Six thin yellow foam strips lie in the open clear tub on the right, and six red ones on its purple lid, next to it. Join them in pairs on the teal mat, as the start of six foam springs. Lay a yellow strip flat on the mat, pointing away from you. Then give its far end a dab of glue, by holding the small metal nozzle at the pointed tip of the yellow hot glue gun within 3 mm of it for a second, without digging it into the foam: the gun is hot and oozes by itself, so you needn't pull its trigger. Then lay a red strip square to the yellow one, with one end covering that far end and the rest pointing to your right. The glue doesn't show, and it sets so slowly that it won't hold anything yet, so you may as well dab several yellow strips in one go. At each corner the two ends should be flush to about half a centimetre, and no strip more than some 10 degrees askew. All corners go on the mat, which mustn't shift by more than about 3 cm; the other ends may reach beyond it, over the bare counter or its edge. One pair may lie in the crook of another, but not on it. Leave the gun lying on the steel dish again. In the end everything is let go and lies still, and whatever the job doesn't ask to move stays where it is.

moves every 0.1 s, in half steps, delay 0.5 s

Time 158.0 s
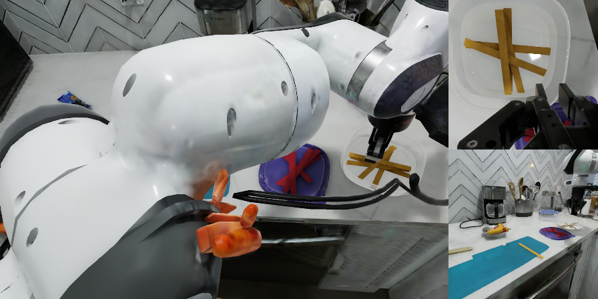C555 R561650340501600499454499411021e470553269

R508504503
R506502502
hold
hold
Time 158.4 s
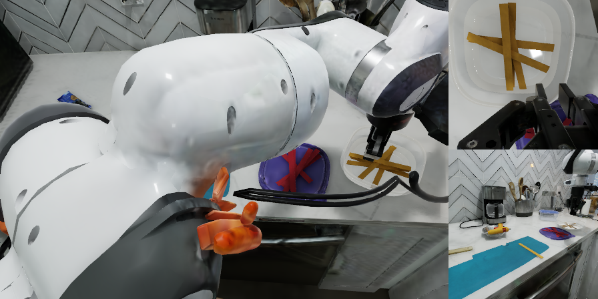C555 R561650342500600500456500410021e470553269

hold
hold
hold
R537528521492498497506
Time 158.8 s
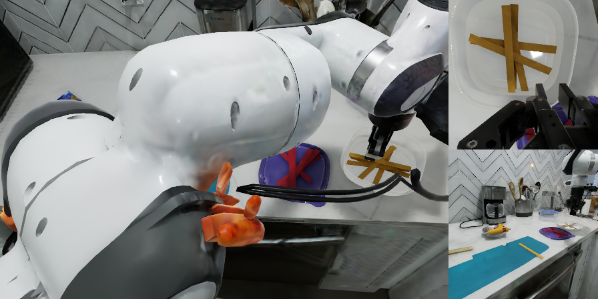C555 R562651342500600500456500410021e470554270

R574556543487498494506
R598584555480498489505
R606604560477498488500
R572592543482498492500
R539568523489498496500
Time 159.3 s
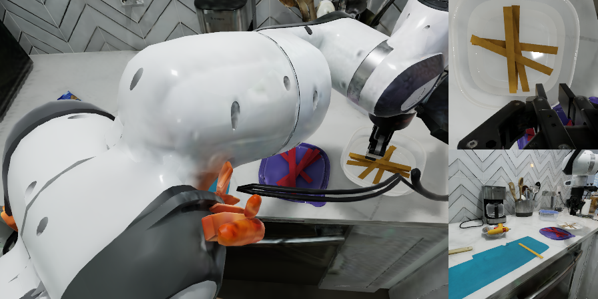C555 R562651342500600500456500410021e471554270

R515542507
R501524498
R496514494
R492516493
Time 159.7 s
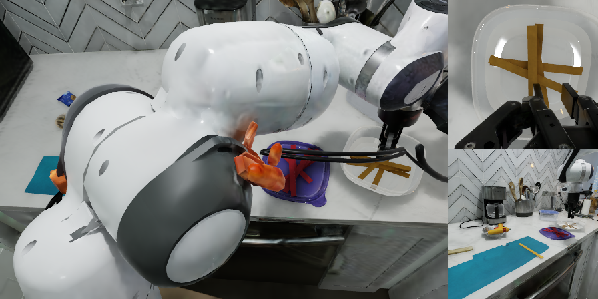C555 R572661348504600494456496410028e476560284

R491514495
R491510495
R493506496
R493502496
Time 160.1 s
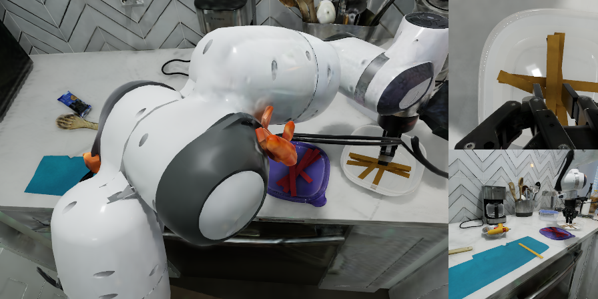C555 R576670350505599489457493410028e479565292

R495502496
R492500497
R492500497
R494498498
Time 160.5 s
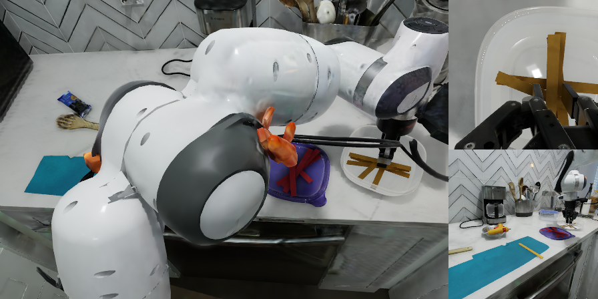C555 R575672350505599490457493410028e479566292

R494498498
R494498498
R494498498
R494498498
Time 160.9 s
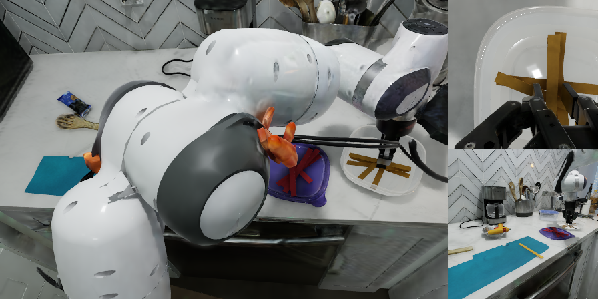C555 R575672350505599490457493410028e479565292

R496498499
hold
hold
hold
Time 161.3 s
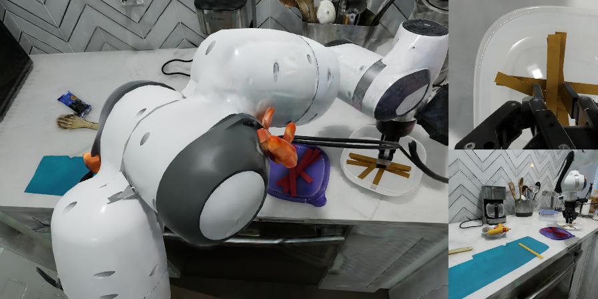C555 R575672350506599490457493410028e479565292

hold
R501498498
R499496497
R501496498
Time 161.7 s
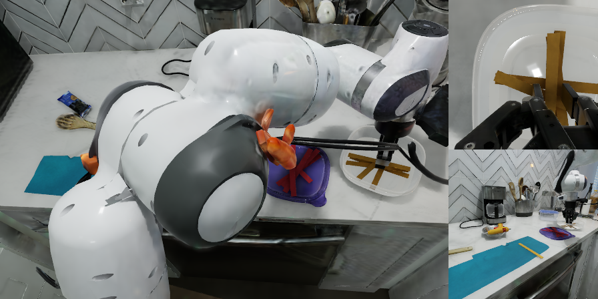C555 R574672349505599490457493410028e479565291

hold
R501498498
hold
hold
hold
hold
hold
R499500497
R499502496
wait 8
R502500501500500500473
R502500501500500500473
R502500501500500500476
R502500501500500500485
R502500501500500500490
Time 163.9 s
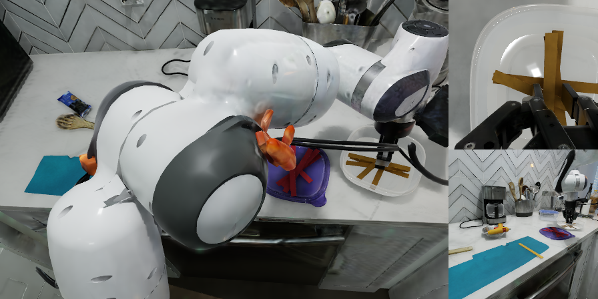C555 R574672349505599490457493410028e479565291

R502500501500500500490
R500448500500500500490
R498396499
R478360484502504501490
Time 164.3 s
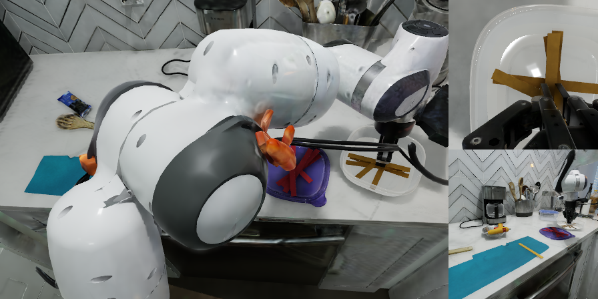C555 R574672349505599490457493410011e479564290

R456342468503510503490
R407386431508530507490
R364436402514548509490
R358484400513552511490
R365510411515548511490
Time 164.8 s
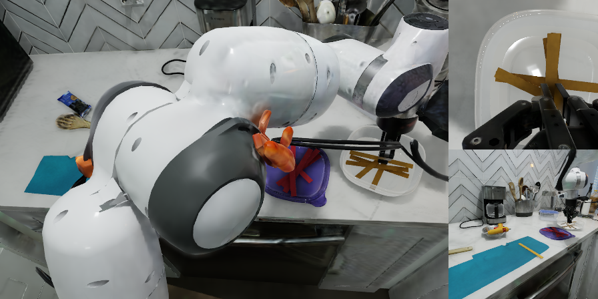C555 R575669349506599490458494409011e478564289

R417514451513534506490
R463514486510522501490
R488510504504514499490
R501508511501510498490
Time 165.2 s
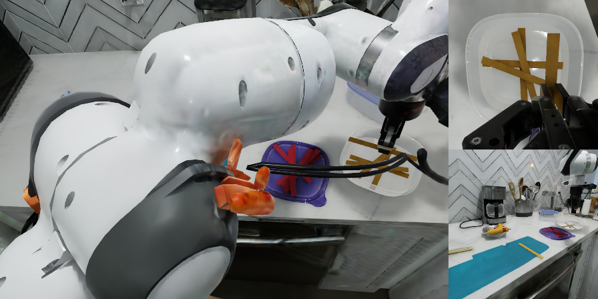C555 R566649341504600494447497415011e472555273

R503506509500508500490
R503504509500506500490
R504504508
R504504508
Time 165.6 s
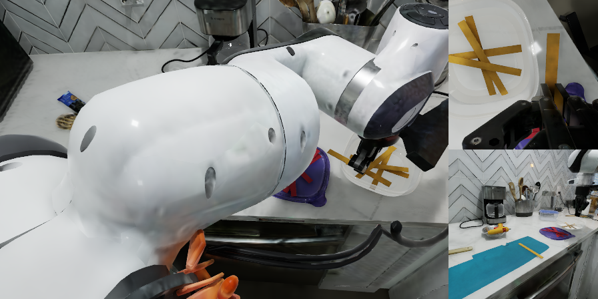C555 R554650333500600500435500424011e466551258

R504504508
R504504506
R505502504
R505500504
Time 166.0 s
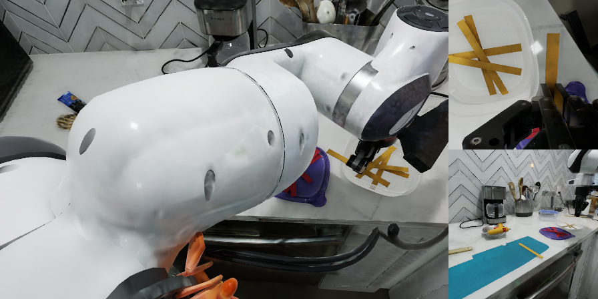C555 R553650333500600500434500425011e466551258

R503498503
R503496505
R501496504
hold
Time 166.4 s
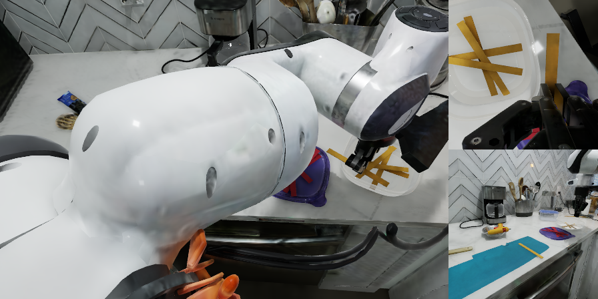C555 R553651333500600500432500426011e466551258

hold
hold
hold
hold
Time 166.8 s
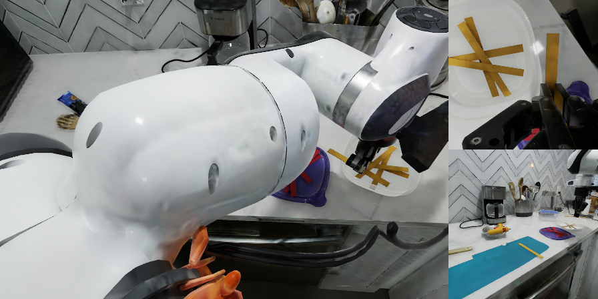C555 R554651334500600500432500427011e466551259

R432508507500512500490
R368516515500524500490
R307524523500538500490
R272526521501546498490
R270522514502550494490
R279522507504552493490
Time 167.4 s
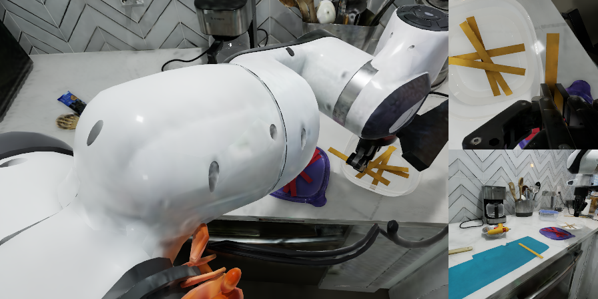C555 R554651334500600500431500427011e466551258

R293522501505552491490
R305522499505552491490
R310524500504554493490
R311526505504554493490
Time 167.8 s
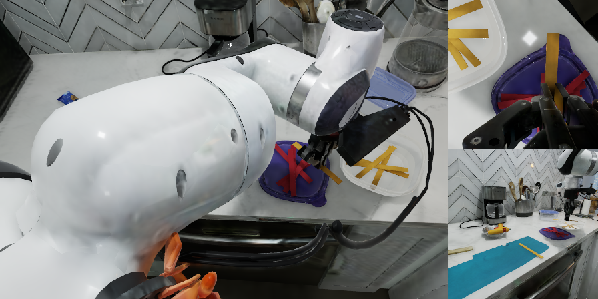C555 R529655341497600498419496442011e462550253

R312526507504554495490
R313528510504554495490
R320530510504552495490
R329532509504550495490
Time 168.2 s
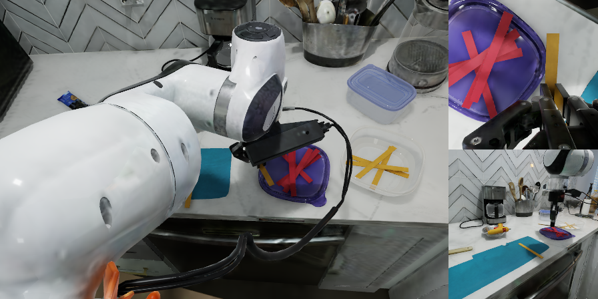C555 R501658344498600498408497462011e456550244

R365538506504534495490
R398546504504518495490
R465550499501508496490
R515550492
